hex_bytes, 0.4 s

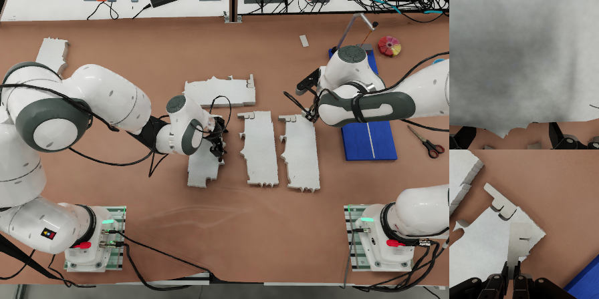R 318 936 446, 1 100 -4, 77 2 64, 10. L -20 1033 389, 40 92 -2, 7 -1 100, 88. Camera 1047, -2 94 33, 100 2 0

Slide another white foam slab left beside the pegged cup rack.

811DBC7DC7739BFB47FE9CDE7E062382994788C000
